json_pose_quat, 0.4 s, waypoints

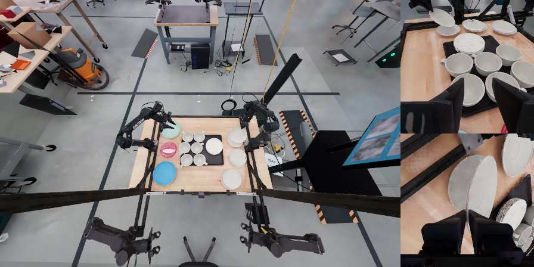R 176 -383 124, -46 26 -85, -73 43 53, 3. L 130 224 241, -27 -84 -47, -95 30 2, 32. Camera -301 4 1055, 41 0 -91, 0 -100 0
{"right": {"position": [0.176, -0.383, 0.124], "rotation": [0.138, 0.478, -0.834, -0.238], "gripper": 0.003}, "left": {"position": [0.130, 0.224, 0.241], "rotation": [0.419, 0.511, -0.688, 0.299], "gripper": 0.032}}

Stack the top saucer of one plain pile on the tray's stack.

{"right": {"position": [0.160, -0.241, 0.112], "rotation": [0.206, 0.454, -0.780, -0.378], "gripper": 0.000}, "left": {"position": [0.130, 0.224, 0.240], "rotation": [0.420, 0.511, -0.688, 0.299]}}
